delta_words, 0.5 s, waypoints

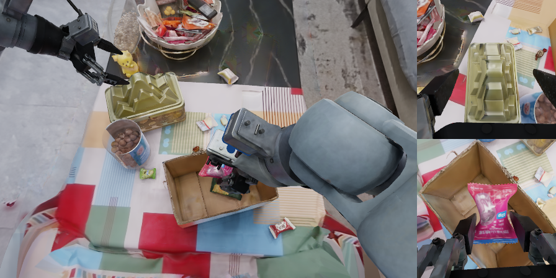R 31 495 140, -34 93 17, 38 -3 92, 46. L -200 471 391, 64 74 20, 30 0 -95, 93. Camera 706, 0 92 40, 100 0 0

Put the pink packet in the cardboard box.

R left 53 down 82 near 6 tipnear 2 ccw 6 tipright 1 close 1 L right 0 tipaway 0 open 1
